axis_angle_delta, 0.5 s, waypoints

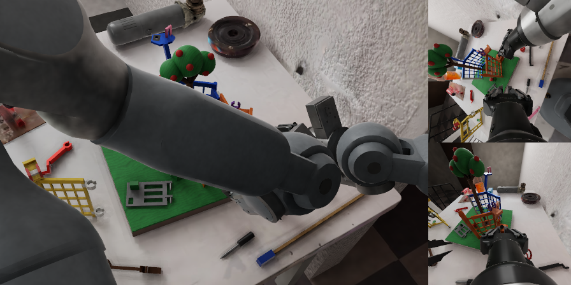R 512 -139 120, 72 24 -65, 26 -96 -7, 13. L 406 -29 155, 47 0 -88, -80 -43 -43, 16. Camera 66 184 845, 51 -28 -81, -38 -92 8

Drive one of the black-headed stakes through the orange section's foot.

right position: 0.4 0.2 -0.6; gripper: 0.0
left position: 0.0 0.0 0.0; rotation: 0.17 0.54 0.82 0.1; gripper: 1.7
